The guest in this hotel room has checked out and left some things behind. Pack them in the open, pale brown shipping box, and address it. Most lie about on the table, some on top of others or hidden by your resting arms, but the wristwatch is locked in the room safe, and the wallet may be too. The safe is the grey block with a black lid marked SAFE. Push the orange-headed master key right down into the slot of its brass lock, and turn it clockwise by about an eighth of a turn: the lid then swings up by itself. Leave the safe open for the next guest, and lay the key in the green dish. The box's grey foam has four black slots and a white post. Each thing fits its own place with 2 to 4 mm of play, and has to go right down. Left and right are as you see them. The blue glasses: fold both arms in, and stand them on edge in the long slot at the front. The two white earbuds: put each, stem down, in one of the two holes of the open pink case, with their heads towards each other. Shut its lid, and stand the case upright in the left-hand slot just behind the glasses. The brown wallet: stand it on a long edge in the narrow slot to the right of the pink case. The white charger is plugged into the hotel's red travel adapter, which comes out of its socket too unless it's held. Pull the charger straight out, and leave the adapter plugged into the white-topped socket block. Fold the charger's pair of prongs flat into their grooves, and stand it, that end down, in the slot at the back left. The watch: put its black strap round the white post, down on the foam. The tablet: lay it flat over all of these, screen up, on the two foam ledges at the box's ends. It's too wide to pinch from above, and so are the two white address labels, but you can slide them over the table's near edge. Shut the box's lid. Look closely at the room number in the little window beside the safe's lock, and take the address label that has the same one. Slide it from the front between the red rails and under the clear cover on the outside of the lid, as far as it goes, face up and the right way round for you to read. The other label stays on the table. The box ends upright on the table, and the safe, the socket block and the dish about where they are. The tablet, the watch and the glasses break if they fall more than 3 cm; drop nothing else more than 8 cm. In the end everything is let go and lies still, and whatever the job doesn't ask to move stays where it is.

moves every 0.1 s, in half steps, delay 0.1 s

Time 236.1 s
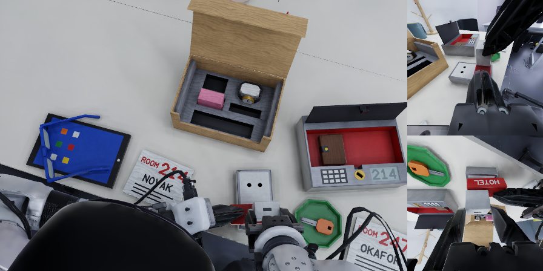C572 R527646267500584554400501498040e564611216 L519655265595524522522502402000e431633267

R505468502
R505468502
R504478501
R501490497
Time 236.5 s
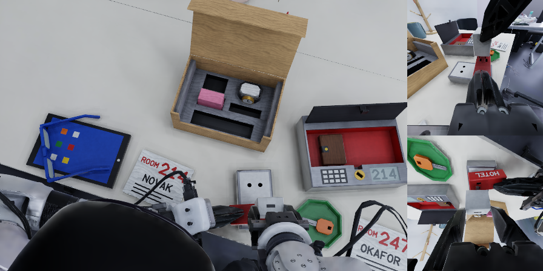C572 R528642268501584555400501500040e565608217 L519655265594524522522502403000e431633267

R501496497
hold
hold
hold
